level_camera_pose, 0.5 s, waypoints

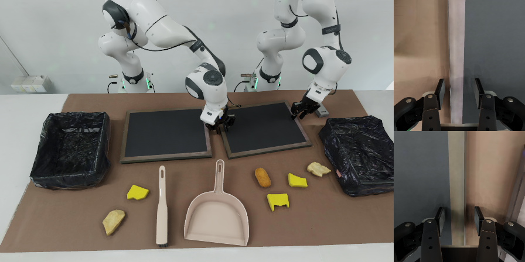R 120 865 655, 19 98 5, -97 20 -17, 44. L 496 854 729, -17 98 -4, -97 -18 -18, 45. Camera 889, 0 80 60, 100 0 0
R530716414519598505403520483044 L624713432483598496403482482045

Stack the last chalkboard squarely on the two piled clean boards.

R530719413520598504404521483036 L624718430483598497403482483036
